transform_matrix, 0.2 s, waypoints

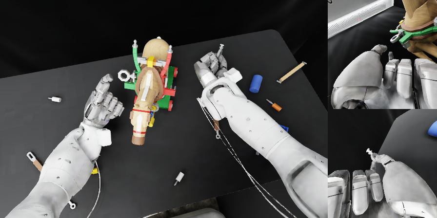R 652 -247 72, 74 -67 -6, -66 -74 15, 5, tips -35 -93 188, -34 -104 189, -18 -80 94, 2 -81 88, 23 -81 82. L 567 131 186, 21 -63 75, 80 -33 -50, 16, tips -38 86 192, -37 110 192, -17 77 97, 3 78 91, 24 78 85. Camera 265 36 727, 33 -7 -94, -21 -98 0
right matrix: 0.138 -0.659 0.739 0.652 0.071 -0.738 -0.671 -0.247 0.988 0.146 -0.055 0.072; gripper: 0.005; thumb: -0.035 -0.093 0.188; index: -0.034 -0.104 0.189; middle: -0.018 -0.080 0.094; ring: 0.002 -0.081 0.088; little: 0.023 -0.081 0.082
left matrix: -0.562 0.799 0.212 0.567 -0.705 -0.330 -0.628 0.131 -0.432 -0.502 0.749 0.186; gripper: 0.016; thumb: -0.038 0.086 0.192; index: -0.037 0.110 0.192; middle: -0.017 0.077 0.097; ring: 0.003 0.078 0.091; little: 0.024 0.078 0.085

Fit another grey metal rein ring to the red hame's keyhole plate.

right matrix: 0.112 -0.582 0.805 0.655 0.304 -0.751 -0.586 -0.247 0.946 0.310 0.093 0.079; gripper: 0.000
left matrix: -0.561 0.800 0.212 0.567 -0.705 -0.328 -0.628 0.132 -0.433 -0.502 0.749 0.186; gripper: 0.019; thumb: -0.038 0.087 0.192; index: -0.037 0.109 0.192
